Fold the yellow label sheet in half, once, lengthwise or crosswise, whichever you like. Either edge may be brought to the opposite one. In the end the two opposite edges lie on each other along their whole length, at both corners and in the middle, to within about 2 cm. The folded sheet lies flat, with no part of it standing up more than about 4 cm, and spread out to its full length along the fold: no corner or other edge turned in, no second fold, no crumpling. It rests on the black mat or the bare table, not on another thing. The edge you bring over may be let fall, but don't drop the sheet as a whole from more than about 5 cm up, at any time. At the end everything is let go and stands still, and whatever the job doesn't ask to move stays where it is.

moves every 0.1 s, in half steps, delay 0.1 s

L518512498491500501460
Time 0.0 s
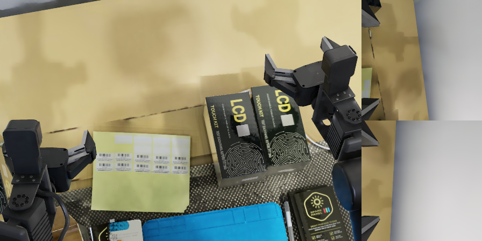C572 R552721362468529590595502532107e588717230 L447717317499556583600499502107e443714203

L537522497483500500460
L569530499474504498460
L584538499467504498460e487484577
L585550493458502502463e482478584
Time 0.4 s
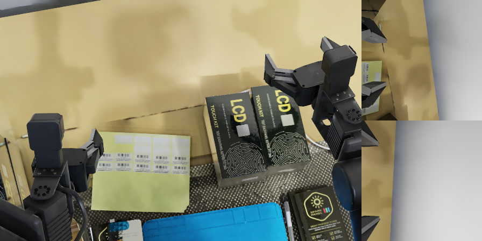C572 R552721362468529590595502532107e588717230 L456722315499567575600499502061e446715210

L594556492452504501475e504480591
L603560491448504501489e445454590
L610562491447504500500e396420599
L588568487448504509500e398402606
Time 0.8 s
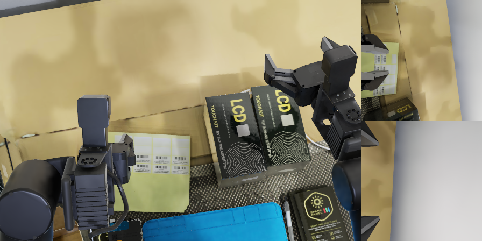C572 R552721362468529590595502532107e588717230 L474731314503584554600496500030e441709224

L567562488456504513500e446408609
L558542497466506511500
L554530502473504506500
L546520503482502502500
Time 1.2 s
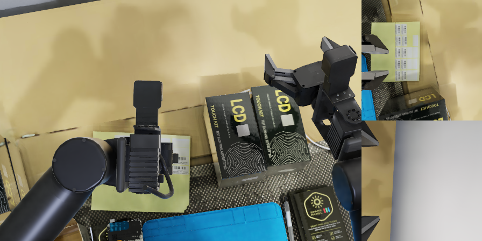C572 R552721362468529590595502532107e588717230 L490743310501597525600499499030e431695242

L531514503488502501500
L517506503493502500500e506480523
L507500503e496482515
L496496505
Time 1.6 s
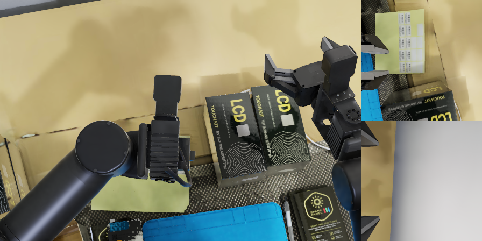C572 R552721362468529590595502532107e588717230 L496746310501599517600499497030e435691248

hold
hold
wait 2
L507520500497498499500
L514538500493498497500
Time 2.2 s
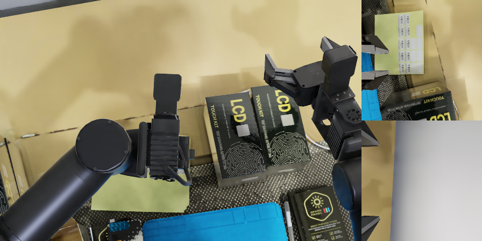C572 R552721362468529590595502532107e588717230 L495746311501599517600500498030e435690249

L526566499489500495500
L532584500487500495500e531494525
L530590499485498496500e538492527
L522584504488500496500
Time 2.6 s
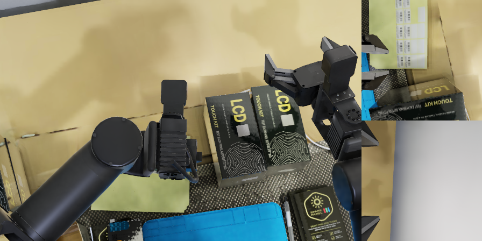C572 R552721362468529590595502532107e588717230 L501760311505599509600495499030e440691252

L521576503489500495500
L517568500489500498500
L513546501492500498500
L508530502
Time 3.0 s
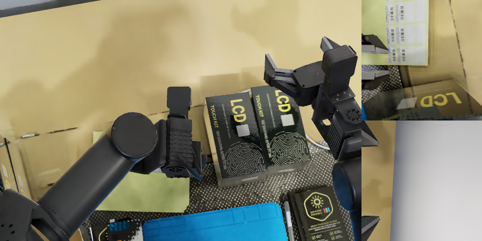C572 R552721362468529590595502532107e588717230 L504775311508600501600492500030e449690256

L504514502
L503504498
hold
hold
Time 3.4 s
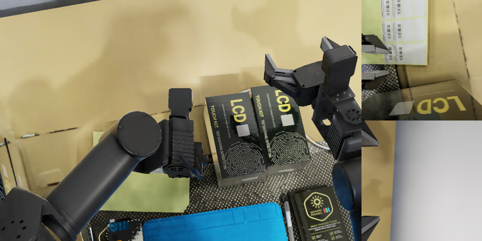C572 R552721362468529590595502532107e588717230 L505778312508600501600492500030e452690257

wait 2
L502512499
L501524497499502498500
L501524497
L499518498
